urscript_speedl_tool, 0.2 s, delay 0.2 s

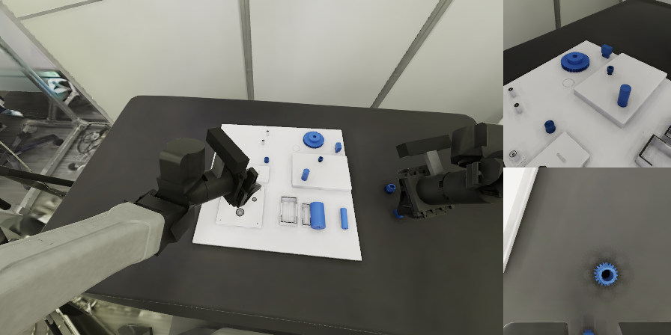R 334 487 179, -9 93 37, 98 1 20, 6. L -19 446 246, 73 42 54, 60 0 -80, 43. Camera 515, -4 84 54, 100 4 0

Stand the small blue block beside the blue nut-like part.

speedl(in_tool([-0.001, 0.002, -0.001, -0.01, 0.02, -0.02]), a=5) # right
rq_move(252) # right
speedl(in_tool([0.000, 0.000, 0.000, 0.00, 0.00, 0.00]), a=5) # left
rq_move(109) # left
